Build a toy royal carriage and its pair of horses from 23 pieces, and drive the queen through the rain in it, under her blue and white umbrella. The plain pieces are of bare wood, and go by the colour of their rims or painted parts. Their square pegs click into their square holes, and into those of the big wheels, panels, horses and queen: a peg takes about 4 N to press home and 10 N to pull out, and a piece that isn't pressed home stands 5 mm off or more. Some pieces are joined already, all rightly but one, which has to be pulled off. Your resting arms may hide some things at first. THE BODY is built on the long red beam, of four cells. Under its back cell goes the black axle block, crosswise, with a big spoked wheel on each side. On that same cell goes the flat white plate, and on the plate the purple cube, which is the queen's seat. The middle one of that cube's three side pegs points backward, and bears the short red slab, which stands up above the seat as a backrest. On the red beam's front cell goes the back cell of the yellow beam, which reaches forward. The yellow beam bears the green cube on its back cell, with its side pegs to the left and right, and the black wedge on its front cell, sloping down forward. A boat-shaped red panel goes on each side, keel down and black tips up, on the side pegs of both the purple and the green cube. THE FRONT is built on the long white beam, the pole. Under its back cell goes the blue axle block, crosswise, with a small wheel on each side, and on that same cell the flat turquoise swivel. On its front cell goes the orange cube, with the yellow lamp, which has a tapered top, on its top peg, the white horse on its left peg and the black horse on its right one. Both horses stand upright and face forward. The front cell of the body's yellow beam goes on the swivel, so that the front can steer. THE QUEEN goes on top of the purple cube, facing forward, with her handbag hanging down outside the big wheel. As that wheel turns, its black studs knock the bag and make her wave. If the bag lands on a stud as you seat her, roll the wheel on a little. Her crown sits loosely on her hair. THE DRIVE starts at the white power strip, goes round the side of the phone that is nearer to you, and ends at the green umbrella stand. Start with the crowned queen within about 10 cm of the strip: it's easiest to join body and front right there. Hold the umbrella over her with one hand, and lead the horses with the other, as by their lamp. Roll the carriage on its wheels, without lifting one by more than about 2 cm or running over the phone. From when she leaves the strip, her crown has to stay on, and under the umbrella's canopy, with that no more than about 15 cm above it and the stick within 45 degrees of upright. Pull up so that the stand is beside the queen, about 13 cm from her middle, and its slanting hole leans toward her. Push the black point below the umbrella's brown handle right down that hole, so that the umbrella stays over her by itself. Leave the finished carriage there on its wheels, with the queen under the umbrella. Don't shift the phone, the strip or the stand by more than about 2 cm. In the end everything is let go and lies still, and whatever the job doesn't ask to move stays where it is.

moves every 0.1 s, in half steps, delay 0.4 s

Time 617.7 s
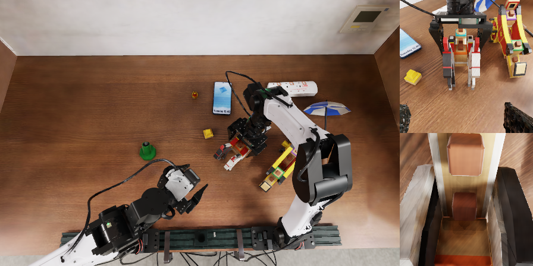C567 R537697322475594475568499427080 L503666289567541561567502425074

R500500500500500500490
R500500500500500500490
R500500500500500500490
R500500500500500500490
R500500500500500500490
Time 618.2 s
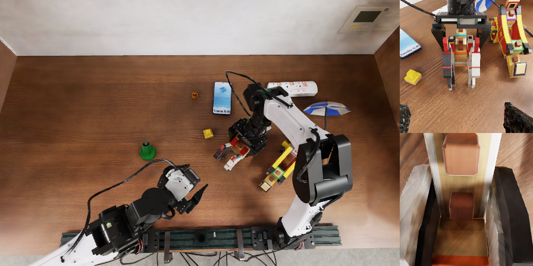C567 R538698322475594475568499427068 L503666289567541561567502425074

R500500500500500500490
R500500500500500500495
R500500500500500500495
R500500500500500500495
R500500500500500500505
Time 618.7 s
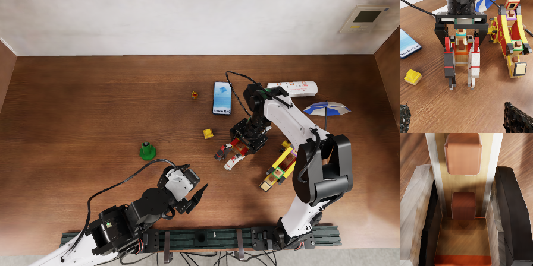C567 R538697322475594475568499427060 L503666289567541561567502425074

hold
hold
R500500500500500500519
R500500500500500500519
R500500500500500500512
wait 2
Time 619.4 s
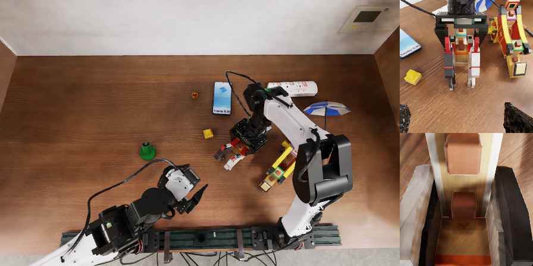C567 R538697322475594475568499427063 L503666289567541561567502425074

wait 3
R507476506508504502500
R513452512517506505500
R522422525524500505500
R528408533524494505500
R517426547523478500500
R503446553526464497500
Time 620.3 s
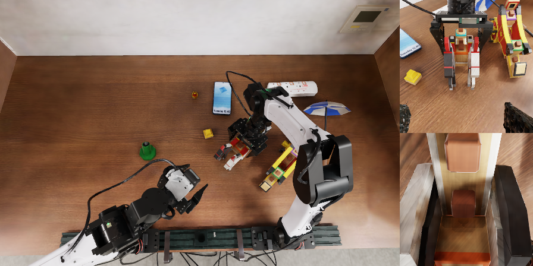C567 R537695322474594479568502426078 L503666289567541561567502425074

R492470548523454494500
R485488544519448491500
R477504541515446490500
R474512538514446489500
R472516538514446489500
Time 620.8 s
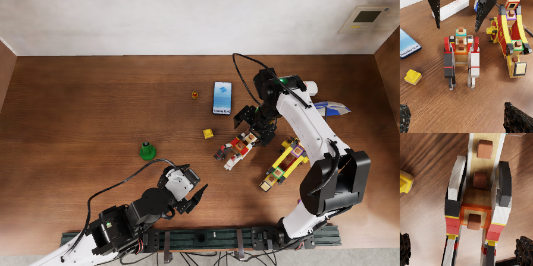C567 R540680328475596490574513434078 L503666289567541561567502425074

R468518538514446489500
R464522537514446489500
R461524539514446487500
R457528539514446487500
R455532541514446487500
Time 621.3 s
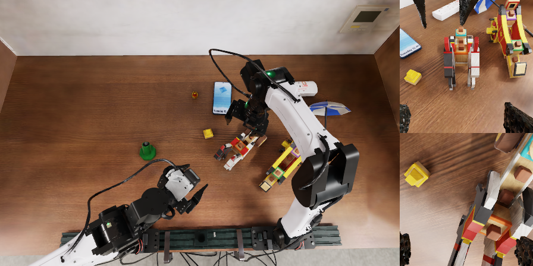C567 R535680333483598493590513459078 L503666289567541561567502425074

R451540540514446489500
R447544539514446489500
R445552532514448489500
R446556528512454489500
R454554522507462490500
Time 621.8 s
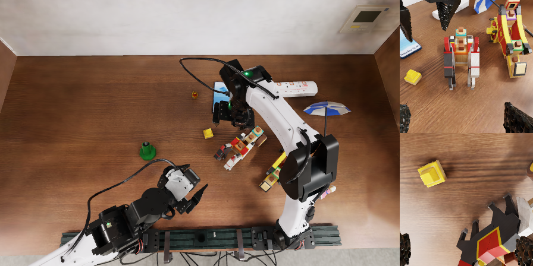C567 R526684337490600498599509491078 L503666289567541561567502425074

R468554516503472490500
R477548516504482493500
R481544513504486495500
R486546504499490496500
R492550498493490494500
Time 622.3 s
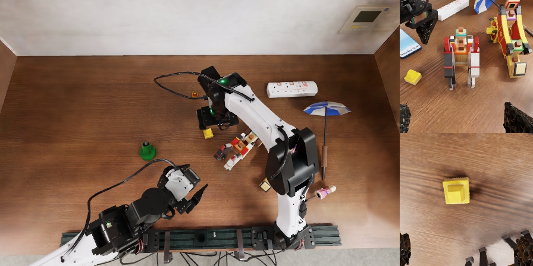C567 R515692340495600504598504519078 L503666289567541561567502425074

R499550498492492493500
R500550500493494494500
R500550500495494494500
R501552498493494494500
R501546496493494494500
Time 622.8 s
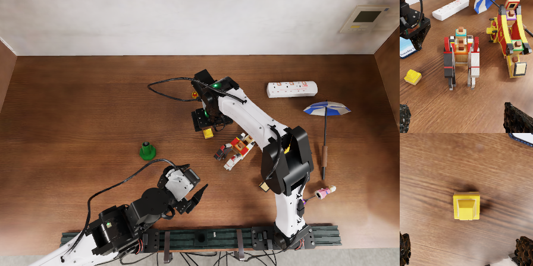C567 R512695342495600508597503525078 L503666289567541561567502425074

R501540496493494494500
R503536497493496494500
R502534499493496494500
R501534498493496496500
R501534498493496496500
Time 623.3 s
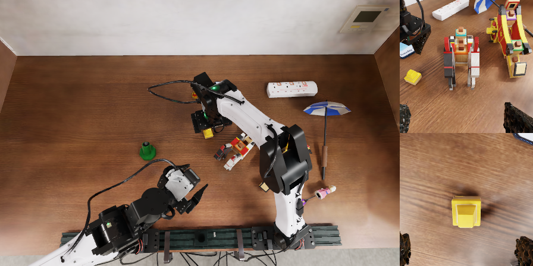C567 R512699342495600508597503525078 L503666289567541561567502425074

R501532498495496496500
R501532498495496496500
R501532498493496496500
R501530498493496496500
R501528498495496496500
R501528498495496496500
R501528498495496496500
R501528498495496496500
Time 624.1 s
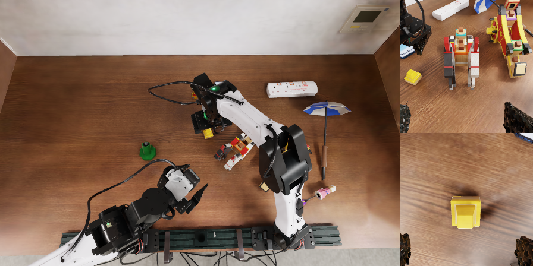C567 R512699342496600508597502525078 L503666289567541561567502425074

R500528500495496496500
R501526498495496496500
R501520498495496496500
R500512500
R500510500
R500508500
R499508502
R499508502
R499508502
